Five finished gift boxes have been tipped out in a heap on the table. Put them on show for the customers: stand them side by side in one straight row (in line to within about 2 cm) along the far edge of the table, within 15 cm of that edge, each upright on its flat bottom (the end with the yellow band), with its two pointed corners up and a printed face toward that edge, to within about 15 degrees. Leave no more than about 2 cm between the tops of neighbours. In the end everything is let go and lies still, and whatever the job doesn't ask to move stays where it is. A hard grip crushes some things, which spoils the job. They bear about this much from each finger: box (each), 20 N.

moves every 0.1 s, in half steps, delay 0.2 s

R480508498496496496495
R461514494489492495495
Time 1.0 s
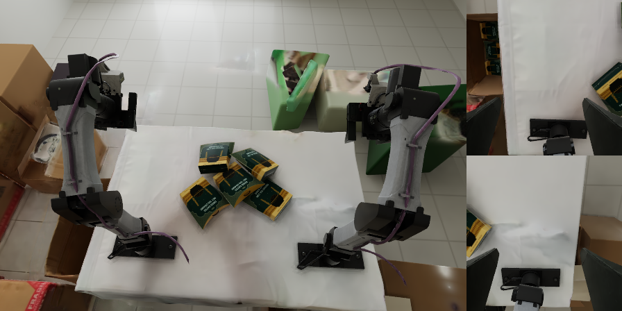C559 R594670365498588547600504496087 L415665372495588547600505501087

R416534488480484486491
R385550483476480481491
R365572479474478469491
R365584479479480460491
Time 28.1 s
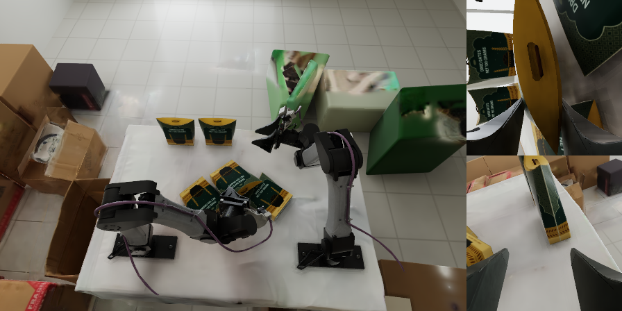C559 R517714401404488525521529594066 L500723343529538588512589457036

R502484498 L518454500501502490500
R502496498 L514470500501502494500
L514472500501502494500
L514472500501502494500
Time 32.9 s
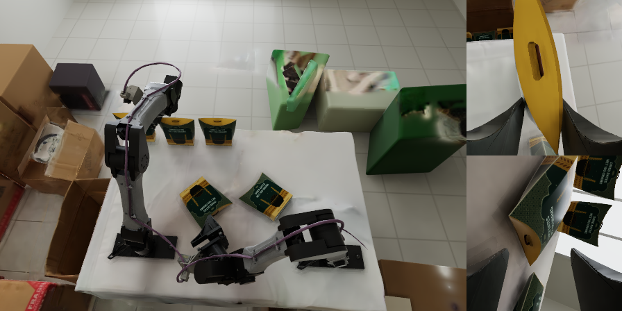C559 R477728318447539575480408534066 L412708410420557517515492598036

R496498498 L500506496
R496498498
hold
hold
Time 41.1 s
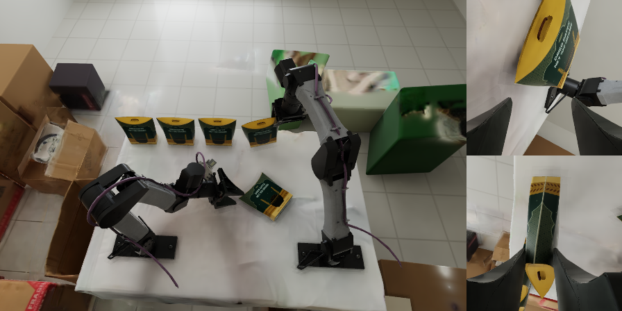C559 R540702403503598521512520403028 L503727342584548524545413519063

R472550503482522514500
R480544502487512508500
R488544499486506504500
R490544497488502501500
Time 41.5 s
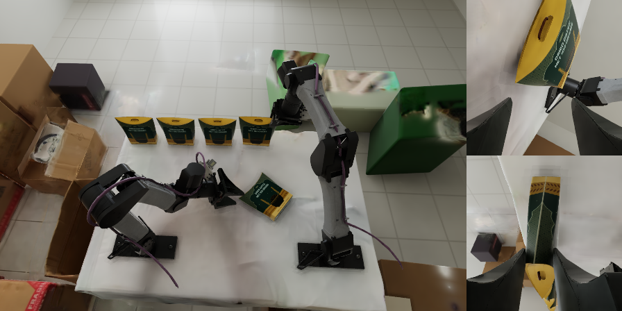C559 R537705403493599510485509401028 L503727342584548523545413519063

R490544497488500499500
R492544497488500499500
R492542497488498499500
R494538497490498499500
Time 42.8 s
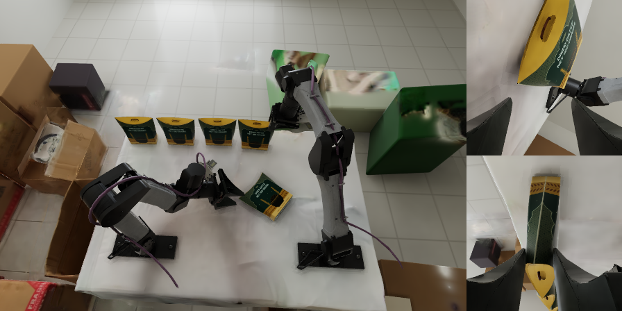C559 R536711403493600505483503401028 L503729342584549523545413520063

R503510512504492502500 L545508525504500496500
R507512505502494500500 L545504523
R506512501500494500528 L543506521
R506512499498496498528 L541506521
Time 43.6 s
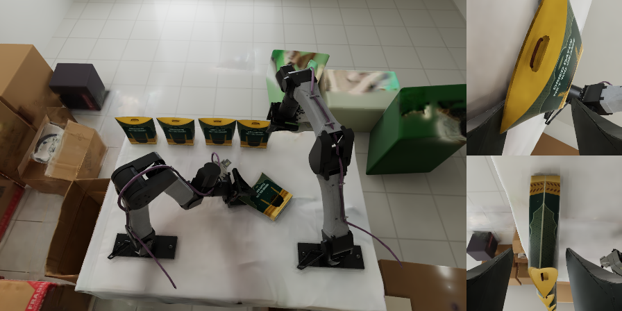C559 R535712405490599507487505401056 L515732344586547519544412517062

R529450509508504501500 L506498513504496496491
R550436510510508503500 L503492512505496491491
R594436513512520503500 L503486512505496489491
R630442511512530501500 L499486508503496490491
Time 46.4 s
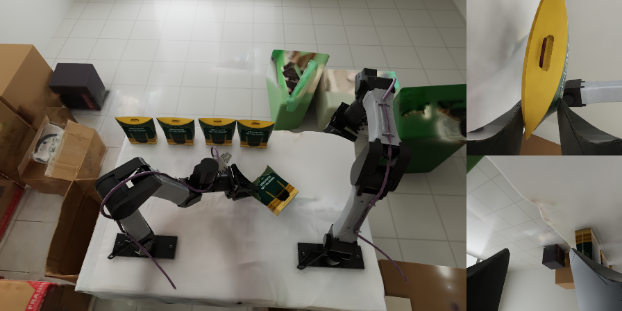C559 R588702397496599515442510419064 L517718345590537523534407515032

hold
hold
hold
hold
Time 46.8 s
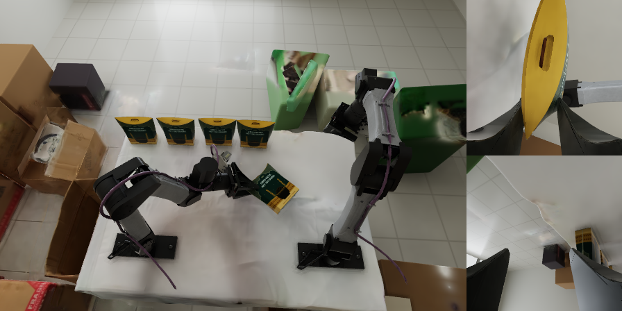C559 R588702397496599515442510419064 L517717346590536523533407515032

hold
L503496512508502503500
L505492524517504508500
L512482553536512516500
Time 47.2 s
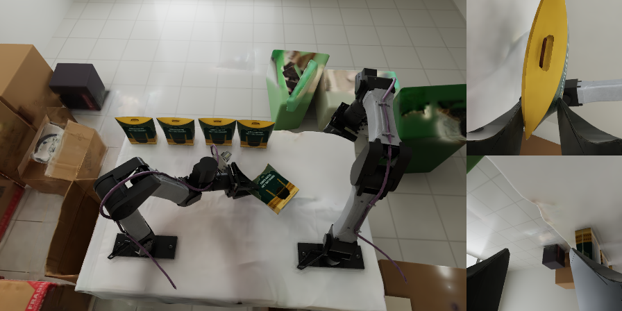C559 R588702397496599515442510419064 L517717346591536523533407515032

L516472573553520522500
L529452591571530526500
L538450598580538529500
L548456601584542531500
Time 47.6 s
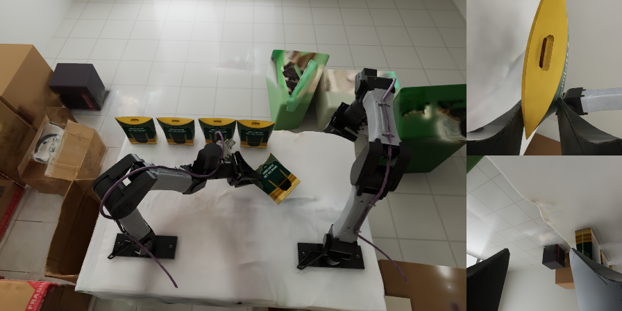C559 R588702397496599515442510419064 L520712357588540524541409501032

L552470601584542532500
L557484594582544533500
L561490592580544533500
L563502589578544531500
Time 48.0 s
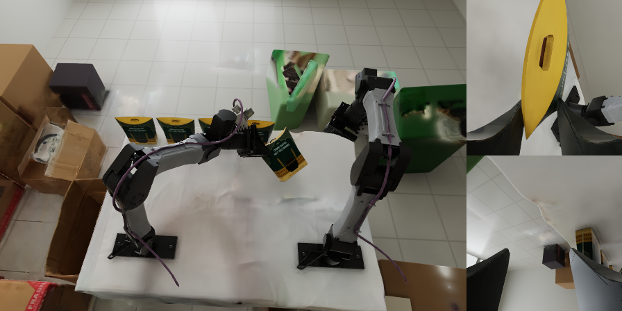C559 R588702397496599516442510419064 L529699374587543524550423461032

L564510585578544531500
L564526579578548531500
L563538575580548533500
L554554568580550531500
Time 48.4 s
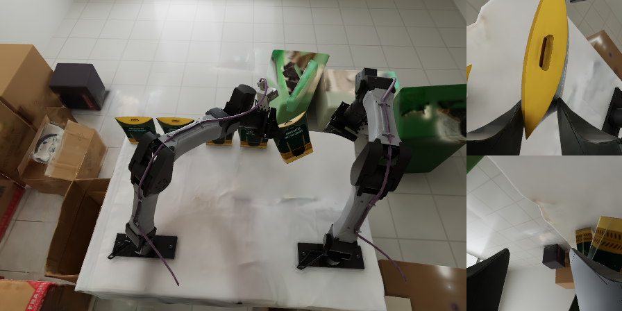C559 R588702397496599516442510419064 L539694390585547523547451427032

L549564561578552531500
L533572544566546529500
L522574532555540524500
L512568513536528518500
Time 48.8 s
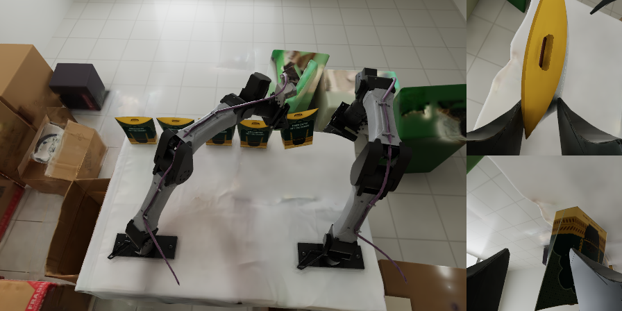C559 R588702397496599516442510419064 L546696401584550522535483408032

L506558501522518514500
L505548495511510509500
L505548491503508510500
L501552488499506510500
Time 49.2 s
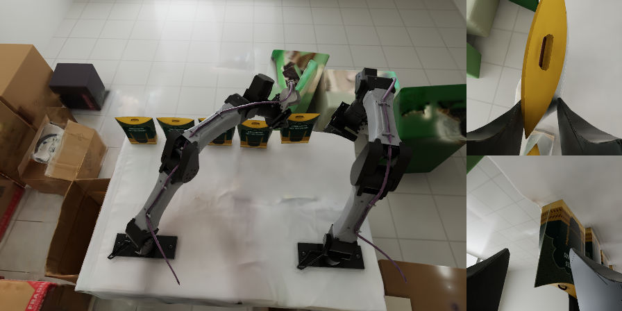C559 R588702397496599516442510419064 L548701405584550522521508403032

L503548488497504510500
L503548488497504508500
L503546488497504508500
L503544488495504509500
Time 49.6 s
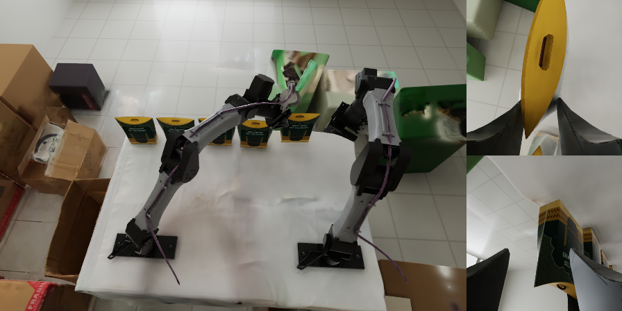C559 R588702397496599516442510419064 L548701406584550522520510402032

L505532489497502506500
L503524492
L501514494
L500506500
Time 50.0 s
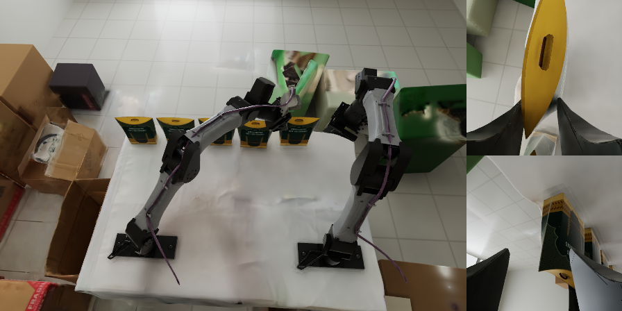C559 R588702397496599516442510419064 L549706405583553520518509402032

L498504502
hold
hold
hold
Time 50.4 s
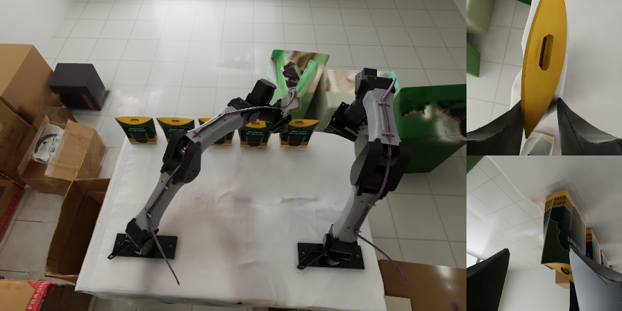C559 R588702397496599516442510419064 L549707404582554520518509402032

hold
L494502501
L488506499
L486512500
L486504502
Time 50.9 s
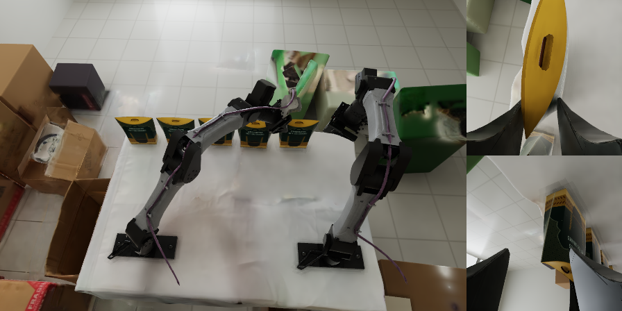C559 R588702397496599516442510419064 L548708404582554520518509402032

L486510500
L486516498
L487516495498502502528
L487516495496502502528
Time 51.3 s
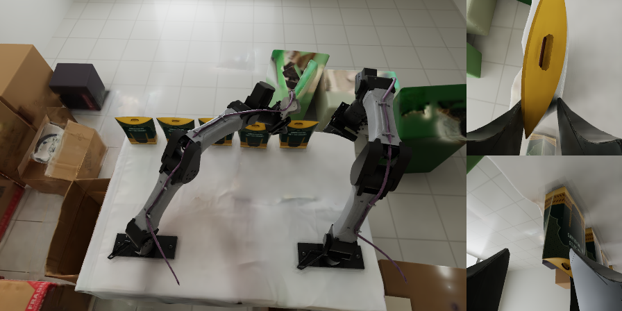C559 R588702397496599516442510419064 L549709404583553521518510402032

L487518495494500503517
L487520495494500503500
L487520495494500503500
L487520495492500503500
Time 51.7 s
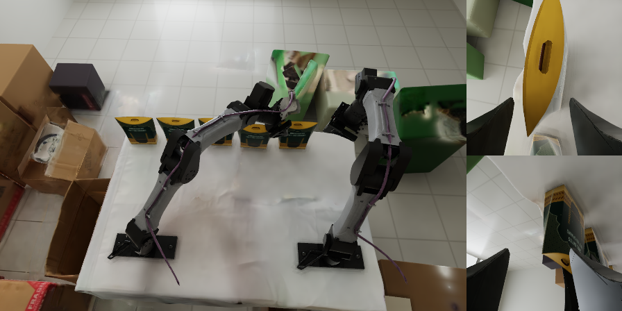C559 R588702397496599516442510419064 L548708404583552521517512402059

L485520496492500503500
L483516496492500503500
L468508498492500503500
L453500497492500503500
L434478502494500503500
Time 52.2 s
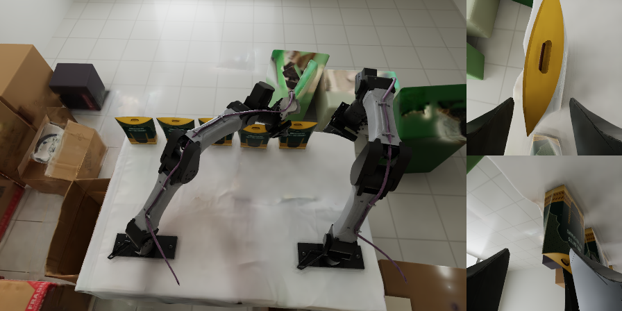C559 R588702397496599516442510419064 L548708404583552521517512402059

L415458510
L415422518
L432386518505498495500
L463366508509502491505
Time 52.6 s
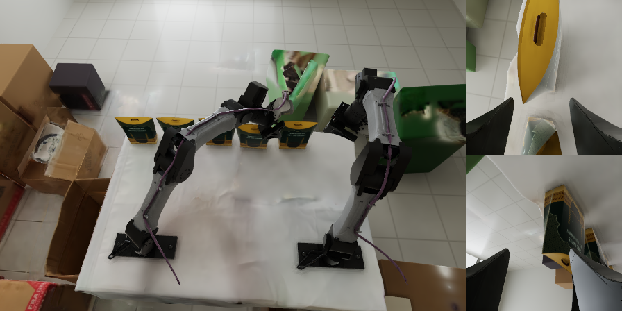C559 R588702397496599516442510419064 L542709402581555518516507402059

L488350503514504484505
L498370504516504482500
L496402504514504484500
L494426503511502489500
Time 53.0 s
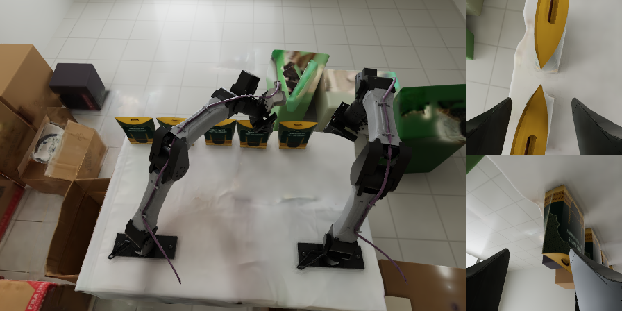C559 R588702397496599516442510419064 L534700404579559517518504402063

L494434501511502489500
L494432503511502489500
L494434503511502489500
L495438505509502489500
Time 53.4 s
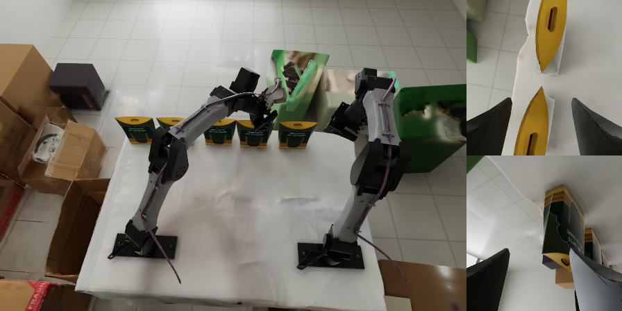C559 R588702397496599516442510419064 L534698404579558517518505402063

L496450504507500491500
L498472502504500496500
hold
L500510500
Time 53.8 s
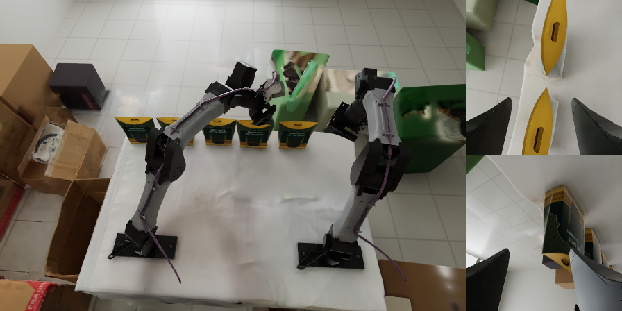C559 R588702397496599516442510419064 L533689404582553519517509402063

L500512500
L500512500
L500512500
L500512500
L500510500
L500510500
L500510500
L500510500
L500510500
L500510500
L500510500
L500510500
L500510500
L500510500
L500508500
L500508500
L500508500
L500508500
L500508500
L500508500
L500508500
L500508500
L500506500
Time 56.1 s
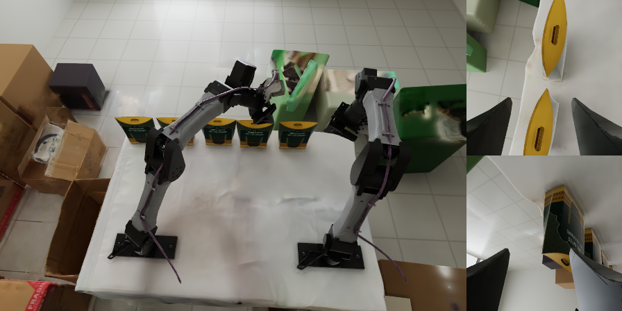C559 R588702397496599516442510419064 L533689404583553519517509402063

hold
hold
hold
hold
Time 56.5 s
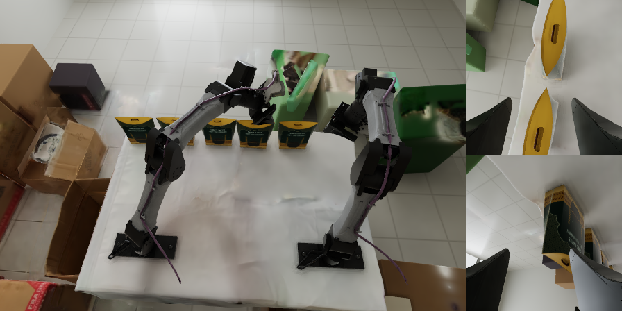C559 R588702397496599516442510419064 L533689404582553519517509402063

done
